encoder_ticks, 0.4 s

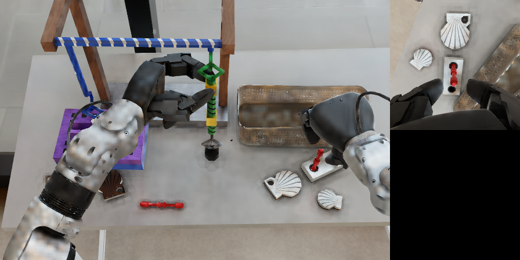R joints -56 -59 75 12 -13 14 -4, 381 -175 81, 3 0 -100, 83 56 2, 28, tips -20 81 124, -19 117 116, -53 60 56. L joints -44 28 -23 9 -46 33 10, 392 14 216, 4 -100 -2, 100 3 3, 16, tips 1 71 126, 1 94 129, 42 40 58. Camera -3 -1 702, 55 5 -83, 6 -100 -2
1407,1377,2897,2188,1896,2205,1997,28,-20,81,124,-19,117,116,-53,60,56,1546,2365,1789,2153,1523,2428,2159,16,1,71,126,1,94,129,42,40,58

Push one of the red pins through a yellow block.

1417,1389,2905,2202,1889,2200,1987,25,-20,81,124,-19,118,116,-53,60,56,1546,2365,1789,2153,1523,2428,2159,0,1,71,126,1,94,129,42,40,58
